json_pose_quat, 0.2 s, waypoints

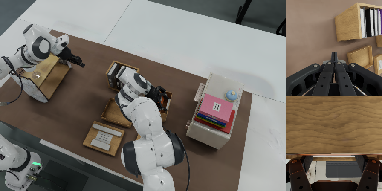R 584 -255 101, 8 -74 -67, 99 10 0, 74. L 591 292 202, 22 -50 -84, -14 -87 48, 1. Camera 5 -341 1189, 46 19 -87, 38 -93 0
{"right": {"position": [0.584, -0.255, 0.101], "rotation": [0.304, 0.612, 0.677, -0.274], "gripper": 0.074}, "left": {"position": [0.591, 0.292, 0.202], "rotation": [0.254, 0.958, -0.038, 0.127], "gripper": 0.001}}

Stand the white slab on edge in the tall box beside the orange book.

{"right": {"position": [0.584, -0.255, 0.100], "rotation": [0.308, 0.609, 0.677, -0.275], "gripper": 0.088}, "left": {"position": [0.591, 0.291, 0.202], "rotation": [0.257, 0.958, -0.039, 0.125]}}
